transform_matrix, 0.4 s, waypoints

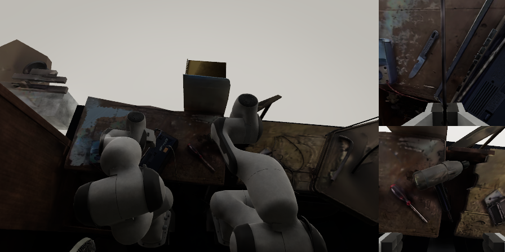R 326 -206 313, 0 -1 -100, -2 -100 1, 78. L 317 288 181, -10 21 -97, -1 -98 -21, 3. Camera -110 12 1247, 45 -1 -89, -1 -100 0
right matrix: 1.000 -0.016 -0.001 0.326 -0.016 -1.000 -0.005 -0.206 -0.001 0.005 -1.000 0.313; gripper: 0.078
left matrix: 0.995 -0.014 -0.096 0.317 0.007 -0.977 0.212 0.288 -0.097 -0.211 -0.973 0.181; gripper: 0.003

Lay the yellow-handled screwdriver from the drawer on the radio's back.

right matrix: 1.000 -0.016 -0.001 0.326 -0.016 -1.000 -0.005 -0.206 -0.001 0.005 -1.000 0.312
left matrix: 0.926 -0.377 -0.008 0.320 -0.361 -0.892 0.274 0.198 -0.111 -0.251 -0.962 0.162; gripper: 0.000
